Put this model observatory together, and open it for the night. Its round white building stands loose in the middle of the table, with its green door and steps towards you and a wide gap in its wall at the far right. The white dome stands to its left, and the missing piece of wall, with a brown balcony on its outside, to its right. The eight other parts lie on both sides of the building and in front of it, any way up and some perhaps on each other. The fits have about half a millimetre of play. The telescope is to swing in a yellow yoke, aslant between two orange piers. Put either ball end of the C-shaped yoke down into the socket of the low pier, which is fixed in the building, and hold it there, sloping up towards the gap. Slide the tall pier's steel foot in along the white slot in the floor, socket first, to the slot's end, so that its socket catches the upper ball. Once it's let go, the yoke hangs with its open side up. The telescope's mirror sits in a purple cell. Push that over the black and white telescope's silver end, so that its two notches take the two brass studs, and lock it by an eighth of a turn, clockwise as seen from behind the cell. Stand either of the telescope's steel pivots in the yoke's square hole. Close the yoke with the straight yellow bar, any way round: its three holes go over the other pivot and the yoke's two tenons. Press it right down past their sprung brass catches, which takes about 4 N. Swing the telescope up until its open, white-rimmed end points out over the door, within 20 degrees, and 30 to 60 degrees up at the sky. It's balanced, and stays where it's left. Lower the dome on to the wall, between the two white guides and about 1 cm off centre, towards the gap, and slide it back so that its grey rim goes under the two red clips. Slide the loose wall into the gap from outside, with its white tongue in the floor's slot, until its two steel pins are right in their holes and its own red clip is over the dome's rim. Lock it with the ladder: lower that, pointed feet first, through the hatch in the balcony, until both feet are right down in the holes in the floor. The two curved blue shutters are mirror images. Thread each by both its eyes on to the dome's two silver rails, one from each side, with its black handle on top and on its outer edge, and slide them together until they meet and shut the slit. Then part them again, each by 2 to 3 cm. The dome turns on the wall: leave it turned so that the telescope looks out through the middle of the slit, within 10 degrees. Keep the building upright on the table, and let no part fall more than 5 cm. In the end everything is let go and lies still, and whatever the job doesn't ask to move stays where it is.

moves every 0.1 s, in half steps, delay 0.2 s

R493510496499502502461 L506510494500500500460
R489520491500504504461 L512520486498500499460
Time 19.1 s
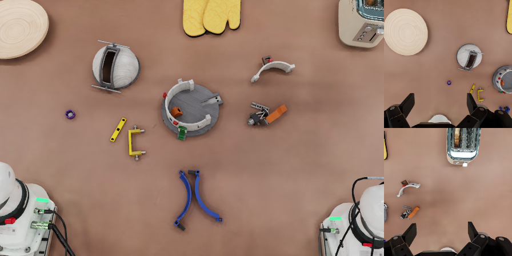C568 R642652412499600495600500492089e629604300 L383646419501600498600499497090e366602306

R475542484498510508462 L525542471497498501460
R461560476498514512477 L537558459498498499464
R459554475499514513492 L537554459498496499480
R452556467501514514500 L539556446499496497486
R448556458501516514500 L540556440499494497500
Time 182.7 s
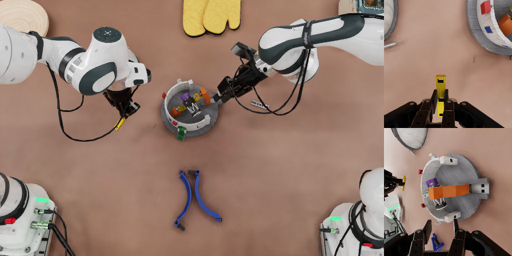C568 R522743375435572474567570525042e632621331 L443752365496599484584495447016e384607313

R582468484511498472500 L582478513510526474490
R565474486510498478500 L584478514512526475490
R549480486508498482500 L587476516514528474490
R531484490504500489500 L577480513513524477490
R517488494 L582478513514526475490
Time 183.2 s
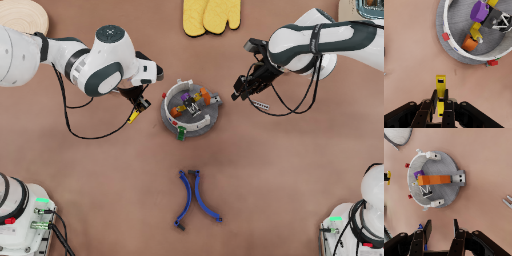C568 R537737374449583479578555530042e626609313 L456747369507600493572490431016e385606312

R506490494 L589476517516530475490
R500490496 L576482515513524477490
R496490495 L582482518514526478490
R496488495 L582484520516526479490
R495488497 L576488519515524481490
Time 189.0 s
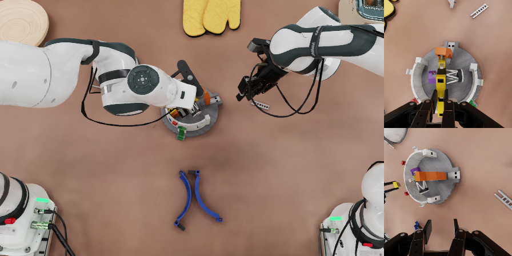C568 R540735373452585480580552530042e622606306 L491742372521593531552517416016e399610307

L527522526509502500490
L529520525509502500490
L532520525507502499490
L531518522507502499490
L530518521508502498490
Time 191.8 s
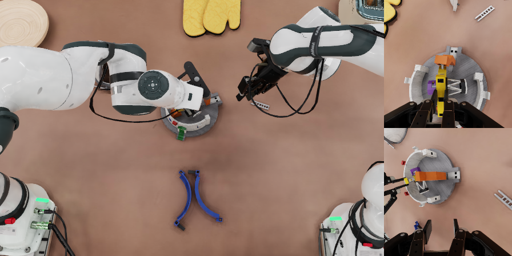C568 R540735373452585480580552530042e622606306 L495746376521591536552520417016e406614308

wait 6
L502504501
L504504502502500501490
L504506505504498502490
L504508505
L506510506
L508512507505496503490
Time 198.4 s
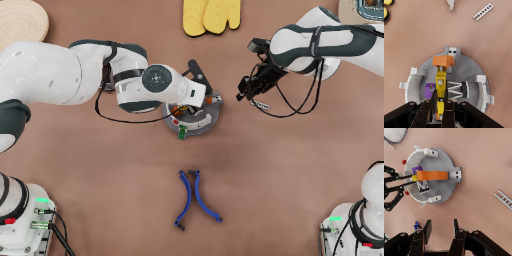C568 R540735373452586480580552530042e622606306 L498750380524593530547516413016e408617314

L485502498465526485490
L487502499465526485490
L491502500466528488490
L494502499466530488490
L494502499463530489490
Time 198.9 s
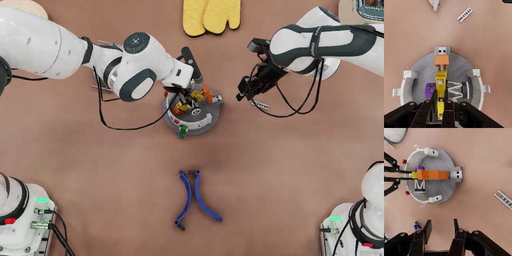C568 R540735373452586480580552530042e622606306 L497750382537593504533491406016e396619331

L494502499464530487490
L494504499464532487490
L494504499464532487490
L495504497462532486490
L496504495462532486490
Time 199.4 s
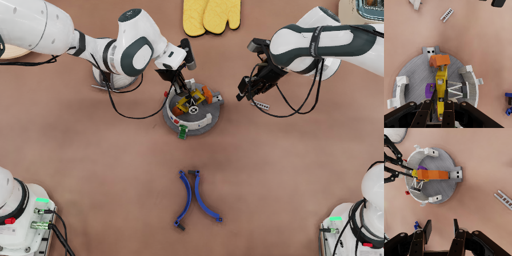C568 R540735373452586480580552530042e622606306 L496750383544587476515467407016e387626345

L497504496462530486490
L498504495463532484490
L498504495465530485490
L499504493467530486490
L499504490472526489490
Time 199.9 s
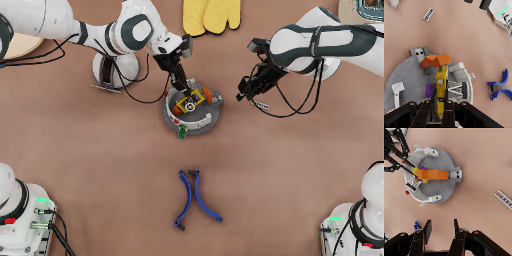C568 R540735373452586480580552530042e622606306 L496751385545574450494446416016e383638358

L500502488479522493490
L500500488488516498490
L499500486496512503490
L500498484500510504490
L501498482503508506490
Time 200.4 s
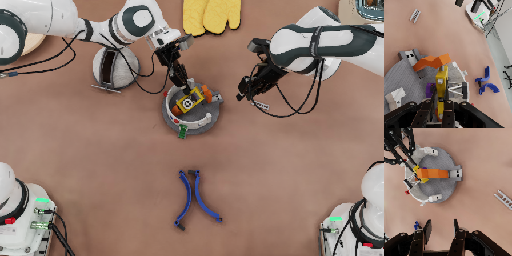C568 R540735373452586480580552530042e622606306 L496752386545560434481434427016e383651365

L501498482503508506490
L500498484503508506490
L498498483503506506490
L497498485502504505490
L496498486
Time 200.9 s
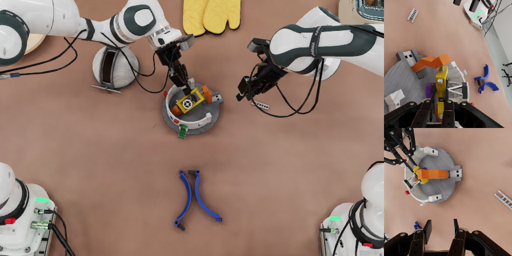C568 R540735373452586480580552530042e622606306 L496752386543560433479434427016e384652365

L496500486
L496500491
L496500491
L494500490
L494500490
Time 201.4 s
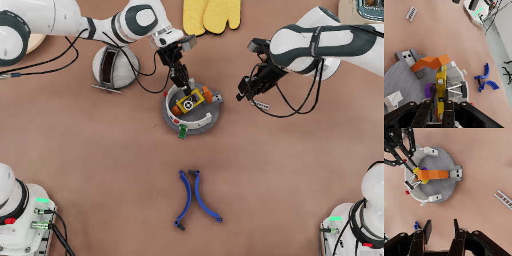C568 R540735373452586480580552530042e622606306 L496751385542562433479435427016e385652365

L496500491497500501514
L496500491497500501514
L496500491498500499514
L498500495498500499505
L499496506
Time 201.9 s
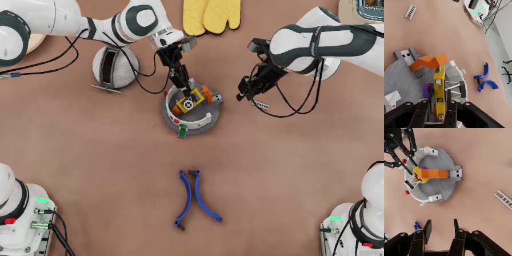C568 R540735373452586480580552530042e622606306 L496752384541562433480434427027e385652365

L502496505
L502496505
L502494505
L502494505
L502494505
L502496505
L499494506
L497494510
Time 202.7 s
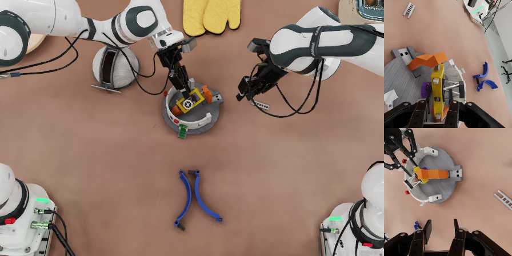C568 R540735373452586480580552530042e622606306 L496752384541562432480434428030e385651364

L489484519
L485476528
L475462541
L471450553
L471452553
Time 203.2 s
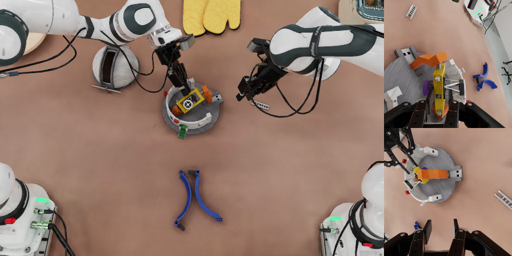C568 R540735373452586480580552530042e622606306 L494750386541562433481434427030e384650364

L477458546
L488476530
L496490516
L502500508
L503502504
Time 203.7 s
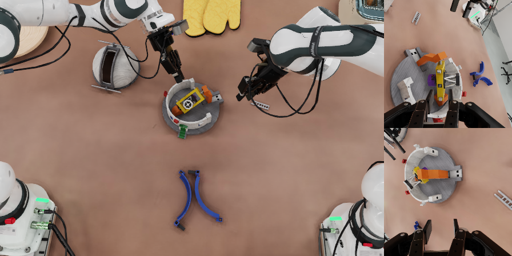C568 R540735373452586480580552530042e622606306 L489742393542562433480434427030e382648364

L503502504
L503504504
L503504506
L503504506
L506506506
L505508503
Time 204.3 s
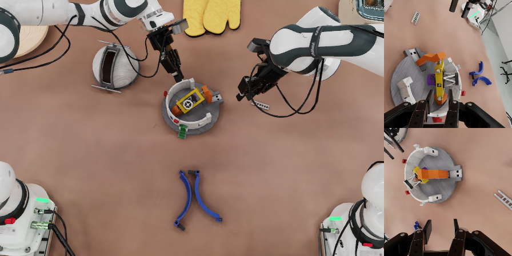C568 R540735373452586480580552530042e622606306 L489741394541561433480434428030e382649364

L506508501
L504508502
L502504501
hold
L495500502
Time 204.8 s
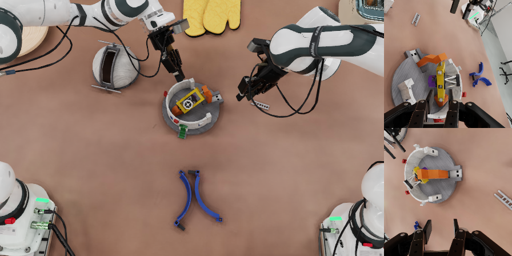C568 R540735373452586480580552530042e622606306 L490742394542561432480434428030e382650365

L495500502
L495500502
L496500500
L496500498
hold
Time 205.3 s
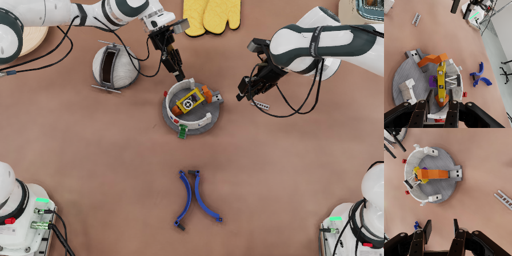C568 R540735373452586480580552530042e622606306 L490742394542561432479434428030e383650365

hold
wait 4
R506502510499500497518 L491498500503498504540
R511504522498498495518 L486496501502496508540
R522508547495498488517 L471494507505490516540
R526508569493498484505 L455492512504484525532
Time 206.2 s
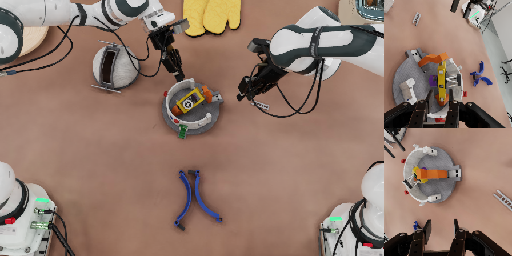C568 R541736373454586480581550530049e622607307 L490743395541561433479434428038e382650365

R514502562491498491500 L458492509505484523519
R513502564487498491500 L452492508507482524506
R519504570487496486500 L450492509506480526500
R527504579487496482500 L444494510507478529500
R529504584487496479500 L440494513509476530500
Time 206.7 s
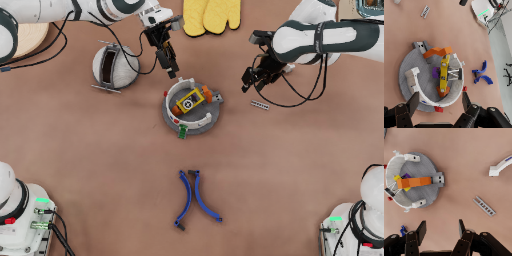C568 R548739383465591478586541531060e626611316 L485741397538567436492434426077e382645362

R531504588487496479500 L439494515509474530500
R531504588488496477500 L440494513510474528500
R532504591488498477500 L439494512510474528500
R534504592488498475500 L439494512511472529500
R534504592488498475500 L440494510510472528500
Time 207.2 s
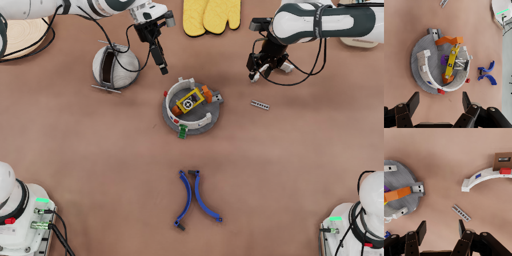C568 R556742398480594473591529531060e628619329 L476739400534575443512437424077e380637358

R536504593488496475500 L440494510511472526500
R537504594488496475500 L440494510511472526500
R537504594491498475500 L440494513512472527500
R538504596491498475500 L435494514514468528500
R538502596491498475500 L431492517515464531500
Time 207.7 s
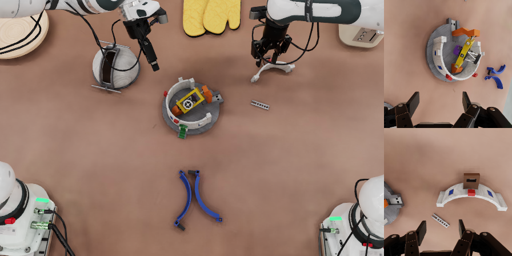C568 R565745413496595468594514532060e624631341 L466738403529583452534444424077e379629352

R526498574492500482500 L446494511512470523500
R517494560494500485500 L441492511514468524500
R514492549495500488500 L437492515517466528500
R511484534496500491500 L429490518518460530500
R506480522496500495500 L423488519520458529500
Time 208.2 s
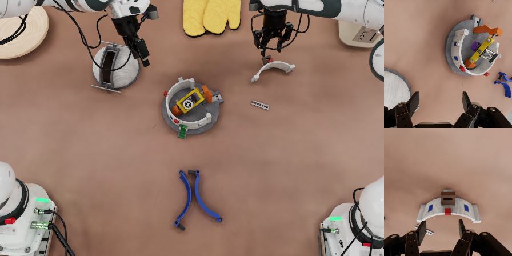C568 R571748426510593465595502533060e618644350 L455736407523589462555456429077e377622345

R502478513 L421484518521456528500
R503478506 L420484517523456529500
R504478505 L420484517524456527500
R505478503 L422486517525454525500
R504482505 L428486515522456521500
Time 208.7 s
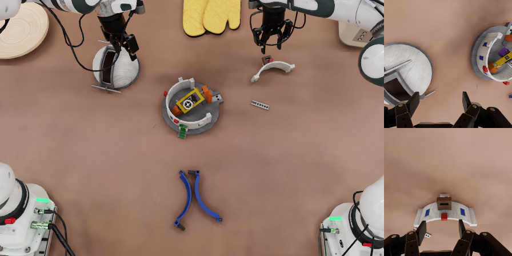C568 R571748429512593464595501532060e615650352 L442734412513596476578475442077e376616337

R503488504 L437488511522462519500
R501496503 L447490509519468515500
L466494504514478508500
R501504498 L473496503512480507500
L475496504511482506500
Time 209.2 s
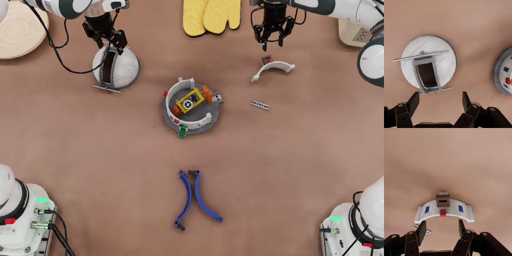C568 R572745430512592464595500532060e615650352 L430732416505599489591492460077e375611329

L475496504512482507500
L477496504511484506500
L480496503511486504500
L480494503511486504500
L480494503511486504500
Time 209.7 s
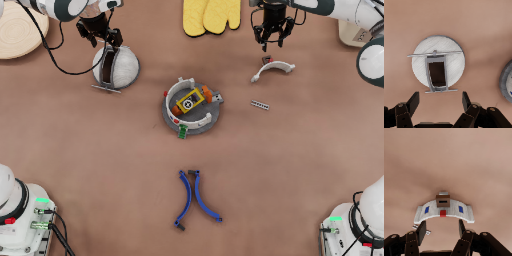C568 R572746430512592463595500533060e615650352 L425731417502600494595497468077e375610326

L484496500510488503500
L489496499508492502500
L495498497506494501500
L496498498504496500500
L498498499504496500500
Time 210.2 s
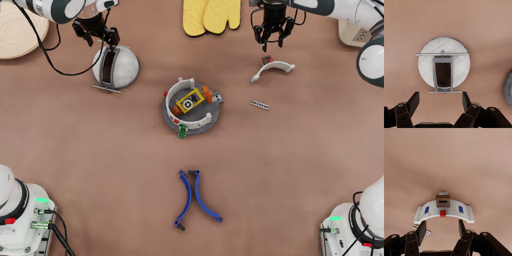C568 R572746430512592463595500533060e615650352 L423730418500600497596499473077e374609325

L498498499504496500500
hold
hold
hold
hold
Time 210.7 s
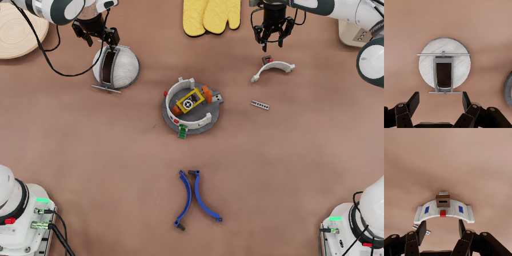C568 R572746430512592463595500533060e615650352 L422730418500600499597500475077e375608324

hold
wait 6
R499510497 L502510505
R498518499 L504518509
R497536501 L505536519
R497554505 L510552528501498498500
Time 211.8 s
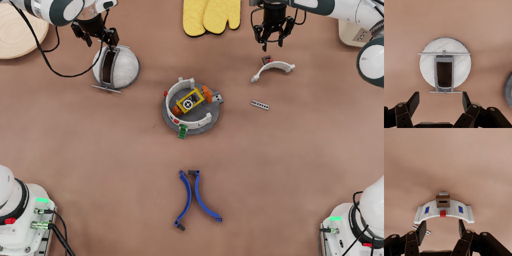C568 R572746430512592464595500533060e615650352 L422730417500600500597500475077e375608323

R496568507 L512568532
R496580507 L516576534
R495578504 L514572528
R496572500 L513564526
R497560496 L512552523
